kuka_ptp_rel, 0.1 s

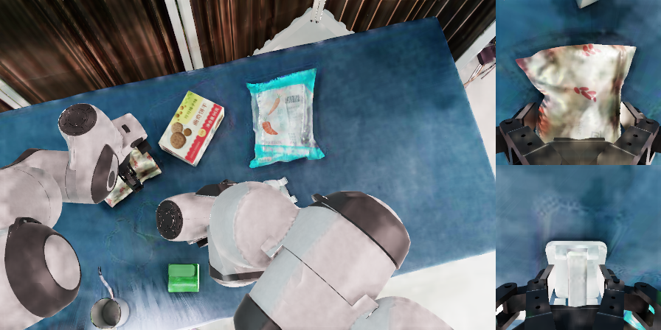R joints 38 57 -4 -110 -47 146 -69, 444 -34 35, 12 -49 -86, 97 24 -1, 44. L joints 15 66 -14 -96 27 155 3, 589 238 13, -8 -4 -100, -90 -44 9, 85. Camera 252 17 1245, 23 -5 -97, -21 -98 0

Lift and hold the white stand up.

L: GRIP(85.0)
